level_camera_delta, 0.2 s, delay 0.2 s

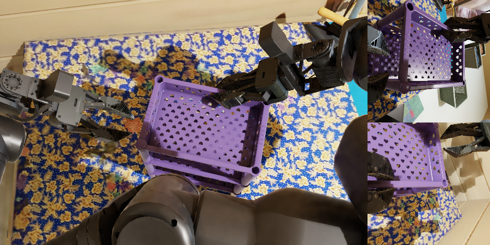R 84 727 339, -76 64 5, 23 19 96, 11. L -114 727 263, 81 59 -6, -12 6 -99, 31. Camera 1030, 1 94 35, 100 -1 0

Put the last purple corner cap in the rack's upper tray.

R500500500500500500489 L509461460495513509501
